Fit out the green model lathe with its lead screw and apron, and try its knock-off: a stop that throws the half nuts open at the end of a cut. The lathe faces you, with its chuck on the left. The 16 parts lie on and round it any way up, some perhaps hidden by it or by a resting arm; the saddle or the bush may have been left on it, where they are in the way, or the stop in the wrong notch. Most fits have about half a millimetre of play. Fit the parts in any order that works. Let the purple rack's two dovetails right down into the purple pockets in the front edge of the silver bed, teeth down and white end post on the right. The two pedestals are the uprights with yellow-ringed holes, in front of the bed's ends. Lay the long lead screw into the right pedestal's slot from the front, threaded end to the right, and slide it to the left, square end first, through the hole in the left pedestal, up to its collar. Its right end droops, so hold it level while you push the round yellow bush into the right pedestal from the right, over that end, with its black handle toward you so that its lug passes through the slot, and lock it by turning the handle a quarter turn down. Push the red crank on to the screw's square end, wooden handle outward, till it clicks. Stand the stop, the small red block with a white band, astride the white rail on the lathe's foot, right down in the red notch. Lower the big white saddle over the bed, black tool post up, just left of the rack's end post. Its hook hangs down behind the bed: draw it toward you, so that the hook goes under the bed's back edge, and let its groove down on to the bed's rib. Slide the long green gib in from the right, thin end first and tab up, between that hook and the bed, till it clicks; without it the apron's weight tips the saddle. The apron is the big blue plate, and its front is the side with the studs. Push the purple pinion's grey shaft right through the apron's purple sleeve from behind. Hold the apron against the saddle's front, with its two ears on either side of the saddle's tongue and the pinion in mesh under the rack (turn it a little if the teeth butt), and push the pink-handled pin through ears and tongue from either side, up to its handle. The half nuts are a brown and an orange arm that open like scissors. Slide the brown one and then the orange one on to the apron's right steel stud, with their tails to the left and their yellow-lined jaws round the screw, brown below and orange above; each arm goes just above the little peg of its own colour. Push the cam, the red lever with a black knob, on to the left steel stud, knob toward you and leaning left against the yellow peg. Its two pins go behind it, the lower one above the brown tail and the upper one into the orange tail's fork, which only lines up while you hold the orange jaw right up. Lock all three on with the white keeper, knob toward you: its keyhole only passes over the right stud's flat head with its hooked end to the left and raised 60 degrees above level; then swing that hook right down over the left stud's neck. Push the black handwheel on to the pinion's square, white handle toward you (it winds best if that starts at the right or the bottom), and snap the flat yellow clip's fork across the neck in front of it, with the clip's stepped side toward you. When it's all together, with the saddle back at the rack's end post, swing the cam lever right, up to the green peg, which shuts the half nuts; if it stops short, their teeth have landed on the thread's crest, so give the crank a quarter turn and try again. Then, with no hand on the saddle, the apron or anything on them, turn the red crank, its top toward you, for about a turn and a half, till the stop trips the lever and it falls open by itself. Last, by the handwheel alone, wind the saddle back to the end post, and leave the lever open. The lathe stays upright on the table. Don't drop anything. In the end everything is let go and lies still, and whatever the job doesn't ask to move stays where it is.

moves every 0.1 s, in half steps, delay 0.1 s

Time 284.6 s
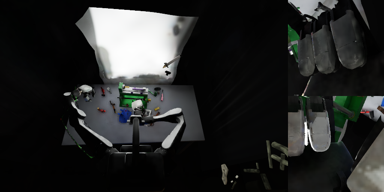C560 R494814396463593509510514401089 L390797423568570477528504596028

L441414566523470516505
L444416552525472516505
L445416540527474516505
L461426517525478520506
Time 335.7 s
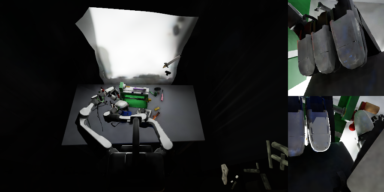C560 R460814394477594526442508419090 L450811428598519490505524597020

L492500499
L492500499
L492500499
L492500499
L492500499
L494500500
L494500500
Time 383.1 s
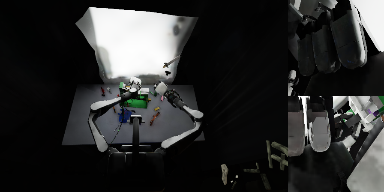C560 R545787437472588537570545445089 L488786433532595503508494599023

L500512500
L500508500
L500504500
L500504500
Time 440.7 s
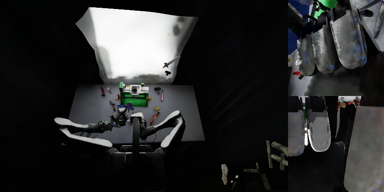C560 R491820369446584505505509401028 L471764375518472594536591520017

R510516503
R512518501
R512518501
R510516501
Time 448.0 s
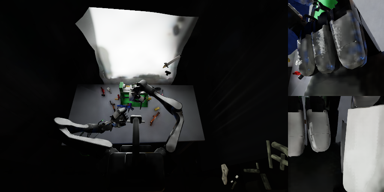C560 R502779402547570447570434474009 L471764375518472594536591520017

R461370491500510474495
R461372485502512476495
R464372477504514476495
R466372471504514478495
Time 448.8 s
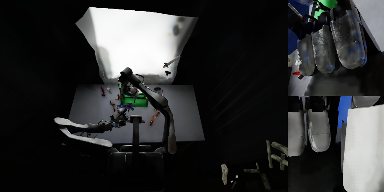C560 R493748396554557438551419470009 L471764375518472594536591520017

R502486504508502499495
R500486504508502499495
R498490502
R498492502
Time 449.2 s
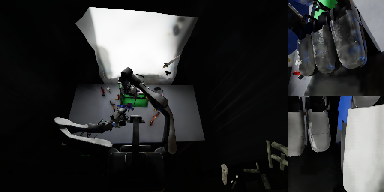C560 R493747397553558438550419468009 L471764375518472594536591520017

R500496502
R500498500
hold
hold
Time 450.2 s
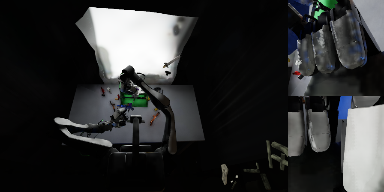C560 R491741399548568444563429469009 L471764375518472594536591520017

R492486519507490535495
R492498519507490535495
R492514519507490535495
R492526519507490535495
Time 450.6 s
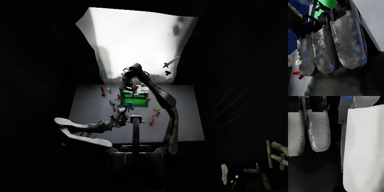C560 R488739402534580451581448471009 L471764375518472594536591520017

R492540519505490535495
R495546516504492530495
R501538510502496520495
R501530508503498514495
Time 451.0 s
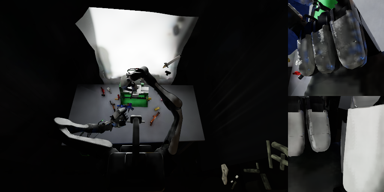C560 R486746405520587455591467475009 L471764375518472594536591520017

R498528506503498512495
R496524504501498512495
R498524504501498508495
R500520504502498506495
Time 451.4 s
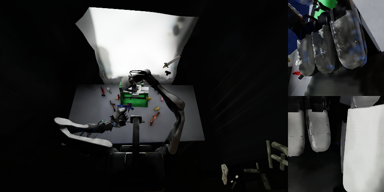C560 R485750406514590458594474477009 L471764375518472594536591520017

R500518504499498508495
R500518502499498508495
R500518504502500506495
R500514502
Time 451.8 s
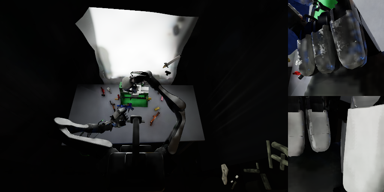C560 R485753407510590459595479478009 L471764375518472594536591520017

R500506500
hold
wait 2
R498504494502496500495
R499506488506494500495
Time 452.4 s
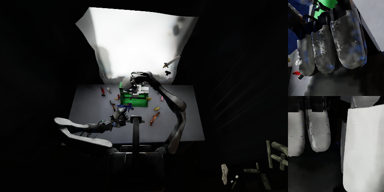C560 R485754407510591460595480478009 L471764375518472594536591520017

R499508484508492501495
R501508486508492499495
R503506492
R502504496
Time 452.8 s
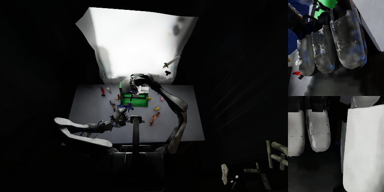C560 R485755404512592464596481482009 L471764375518472594536591520017

hold
hold
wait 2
R498504494498502500495
R499506488496504498495
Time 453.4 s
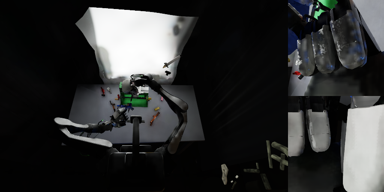C560 R485755404512593464596481481009 L471764375518472594536591520017

R499506490
R496504496
R498500500
R498498500
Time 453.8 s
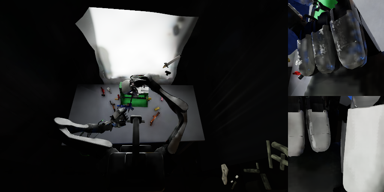C560 R485756403512592463596479481009 L471764375518472594536591520017

R498496498
R500494496
R502494496
R502494496
R502496498
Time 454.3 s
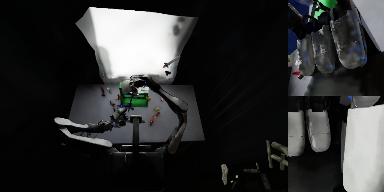C560 R485756402512592462596479480009 L471764375518472594536591520017

R502500500502498500495
R502504502
R502506504500500502495
R500506504
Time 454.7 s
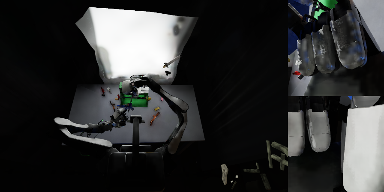C560 R485756403512592463596480481009 L471764375518472594536591520017

R498508502
R496504502
R496500502
R496494498
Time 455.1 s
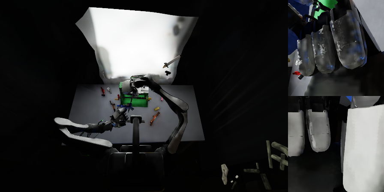C560 R485757403512592463596480481009 L471764375518472594536591520017

R496490494500500498495
R498490494
R500488494
R502492496
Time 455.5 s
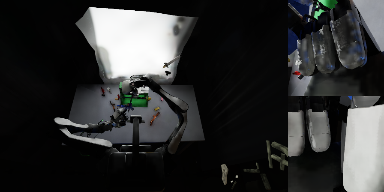C560 R485756402512592463596479480009 L471764375518472594536591520017

R502496498
R500502500
R500506502
R498506498
R497506492
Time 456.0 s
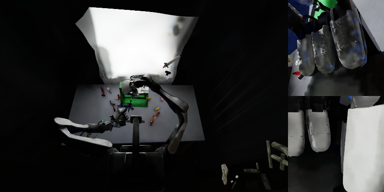C560 R485756402512592463596479480009 L471764375518472594536591520017

R499504492
R498504494
R498504496
R498504496
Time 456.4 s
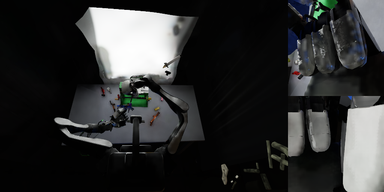C560 R485756402512593464596480480009 L471764375518472594536591520017

R500504496
R500502496
R500502496
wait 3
R498504500
R498506500498498500495
R498506498
R496504496
R496500496
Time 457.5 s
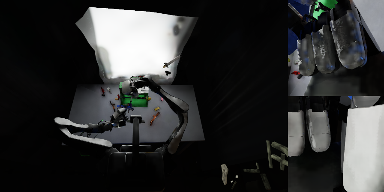C560 R485757402512592463596480480009 L471765375518473594536591519017

R496496494
R497496492
R499494490
R499496490
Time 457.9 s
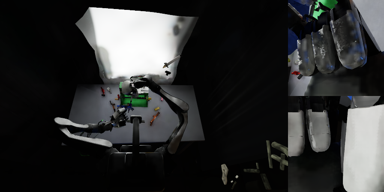C560 R485756402512593464596480480009 L471764374519472594536591520017

R499498490
R497502490
R497506490
R495508490
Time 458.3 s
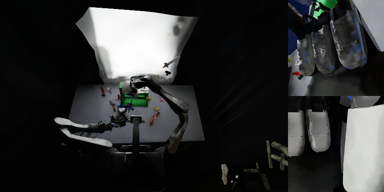C560 R485756402511593465596480479009 L471764374519472594536591520017

R493510489
R493506487
R493502485
R493500483
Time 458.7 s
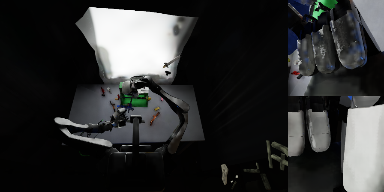C560 R485757402511593465596480479009 L471765374519473594536591519017

R497500482
R495500482
R495502484
R493502485
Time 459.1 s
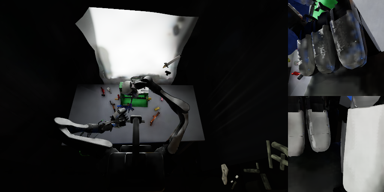C560 R485757402511593465596480479009 L472765374519473594536591519017

R493502485
R493502485
R493502485
R495502486
R495502488
R495500488
R495500490
R495500492
R495500492
R495500492
R497500492
R497500492
R501498508 L502508496
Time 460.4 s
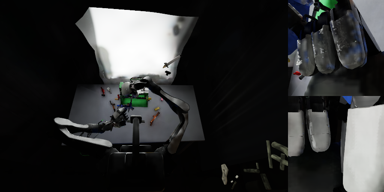C560 R484757397513591462596479483009 L471763375517470594537590522017

R509498519504506500495 L503510492496504504490
R507498517 L503510492
R505498512 L503508492
R505496510 L502508494
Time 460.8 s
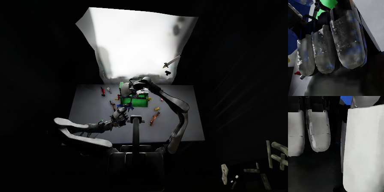C560 R484757397513591462596479482009 L471763375518470594536591522017

R504496506 L500506496
R502498504 L500506498
L500504498
hold
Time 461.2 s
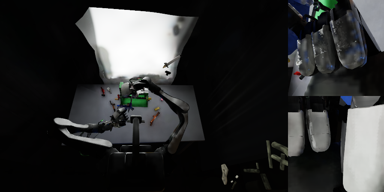C560 R484758398513592462596479481009 L471764375519471594536591521017

hold
R498500498
R498500494502500502495
R497502492
R497504492
R497500492
R497496492
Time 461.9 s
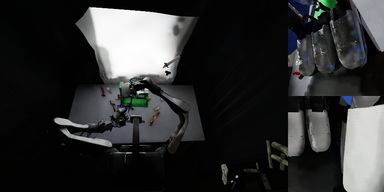C560 R484758398512592464596480480009 L471764375519472594536591520017

R499494492
R499494492
R499496492
R498498494
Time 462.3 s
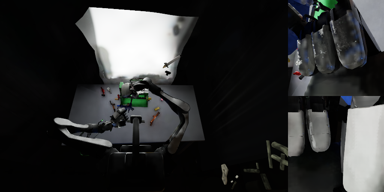C560 R485758397512592463596479480009 L472764374519472594535591520017

R498502494
R498504494
R498506496
R496506496
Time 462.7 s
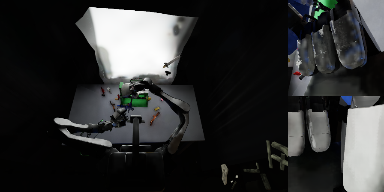C560 R485758397512592463596480480009 L471764375519472594535591520017

R494502494
R495498492
R499496492
R500498494
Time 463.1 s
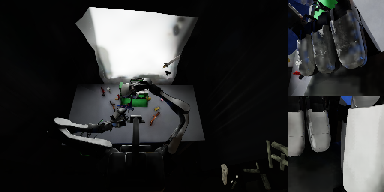C560 R484758397512592463596480480009 L471764375519472594536591520017

R499502490
R497504486
R495506484
R497504488
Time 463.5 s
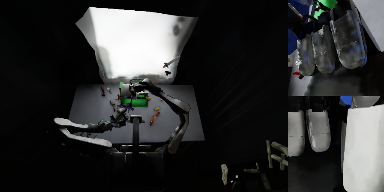C560 R484758395512592464596480480009 L471764375519472594536591520017

R497500492
R498500494
R498500496
R498500496
R498500496
R498500496
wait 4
R499504492
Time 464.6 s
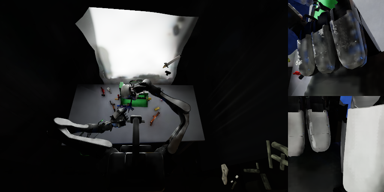C560 R484759395512592463596480480009 L471764375519472594536591520017

R499506488
R497506486
R497506484
R497506486
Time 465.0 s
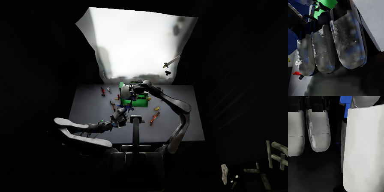C560 R484759393512592464596480480009 L472764374519472594535591520017

R495504484
R495506482
R495506482
R495504486
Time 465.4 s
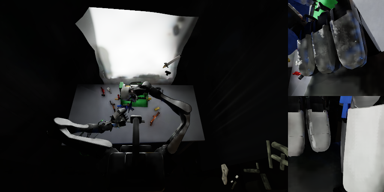C560 R483760391512593464596480480009 L472764374520472594535591520017

R497504492
R498502494
R498502494
R498502494
R498502496
R498502496
R498502496
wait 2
R498502498498500500519
R498502498498500500519
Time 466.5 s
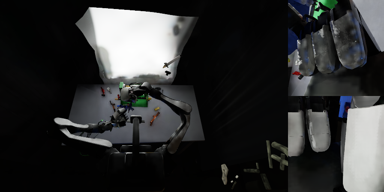C560 R483760390511593464596480480009 L471764374519472594535591520017

R498500500498500500512
R503498510504500498508 L500504498
R505498510504502500506 L500506496
R504498506502502500505 L500506496
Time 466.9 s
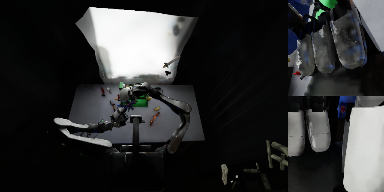C560 R482761388512592462596480481016 L471763375519471594536591521017

R502498504500502500505 L500504498
R502498504502500500505
R502500502502500500505
hold
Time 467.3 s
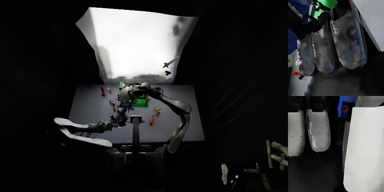C560 R482761388512592462596480481017 L471764374519472594536591520017

hold
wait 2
R500486504
R500472506
R495446510
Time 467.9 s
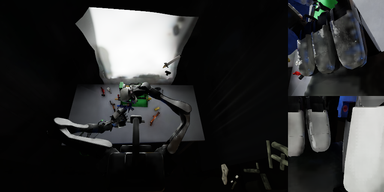C560 R483759389512592463596479481017 L471764374519472594536591520017

R493432513
R492434521487506507496
R494446528475514514500
R499466538471518516491
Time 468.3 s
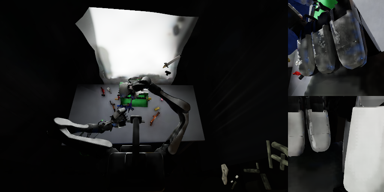C560 R481746392506589455596483479017 L471764374519472594536591520017

R503480540471520516492
R503498540471520516486
R501510540473520516491
R499528540471520516500
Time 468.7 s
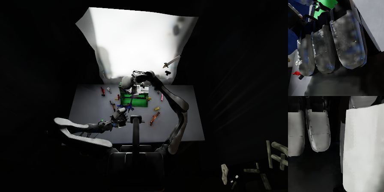C560 R482744398490578438595488470000 L471764374519472594536591520017

R499538540471520516500
R507552537483514509500
R514560531494506502500
R509548509
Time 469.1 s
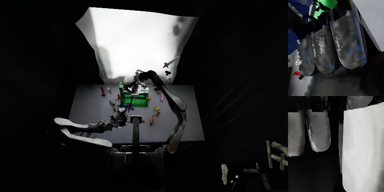C560 R482753405479569431593491464000 L471764374519472594536591520017

R503536492
R496522478
R492514469
R493510465
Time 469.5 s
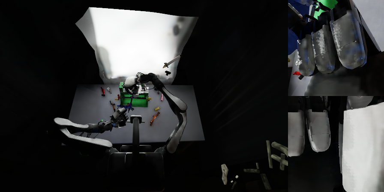C560 R482758403479568430592491463000 L471764374519472594536591520017

R493510465
R496508478
R496508480
R496506480
